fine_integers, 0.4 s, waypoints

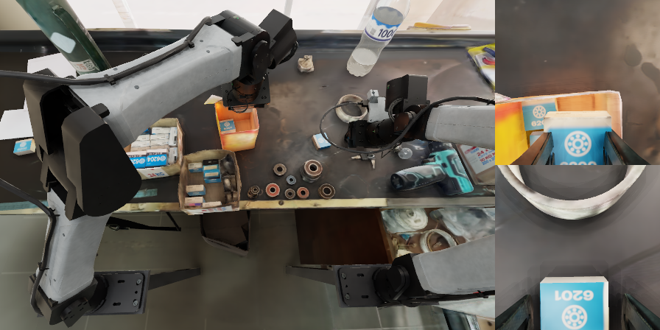R 368 -336 19, 42 -3 -91, -6 -100 0, 62. L 422 -9 113, 41 4 -91, 10 -100 -1, 35. Camera 52 -2 548, 41 -3 -91, -2 -100 2
36840,-33615,1920,30513,-843,6780,6193,42154,-865,11280,-30433,-1477,-6520,3496

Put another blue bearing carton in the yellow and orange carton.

36835,-33615,1904,30521,-845,6761,5406,42211,-889,11455,-30481,-1525,-6588,7496
